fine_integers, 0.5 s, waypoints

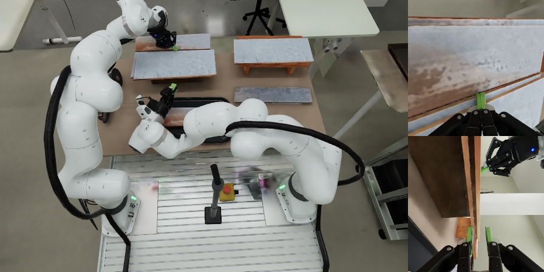R 460 133 139, 88 -48 0, 1 1 100, 24. L 697 125 149, 0 -50 -87, -1 -87 50, 0. Camera -229 18 1069, 42 -1 -91, -6 -100 -2
45997,13257,13925,14007,8453,8273,2421,69672,12487,14892,26209,-75,62,28

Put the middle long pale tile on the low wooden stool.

45992,13278,13939,14018,8451,8280,2359,67348,12457,14783,26161,-108,-65,0
